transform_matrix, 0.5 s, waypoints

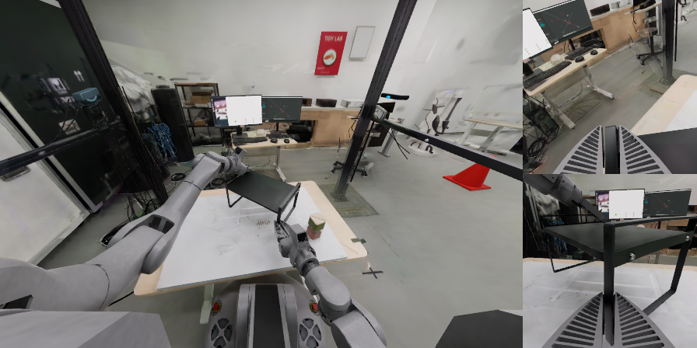R 329 -53 123, 91 29 -29, 31 -95 0, 12. L 663 98 218, 79 -34 -51, -51 -82 -26, 20. Base. Camera -114 23 673, 84 0 -55, 0 -100 0
right matrix: 0.272 0.307 0.912 0.329 0.089 -0.952 0.294 -0.053 0.958 0.002 -0.286 0.123; gripper: 0.012
left matrix: 0.326 -0.515 0.793 0.663 -0.468 -0.817 -0.338 0.098 0.821 -0.260 -0.507 0.218; gripper: 0.020
base: 0.000 0.000 0.000

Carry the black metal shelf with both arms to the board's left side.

right matrix: 0.226 0.633 0.741 0.368 0.184 -0.774 0.605 0.031 0.957 -0.001 -0.291 0.117; gripper: 0.000
left matrix: 0.478 -0.184 0.859 0.626 -0.308 -0.951 -0.032 0.293 0.823 -0.250 -0.511 0.213; gripper: 0.000
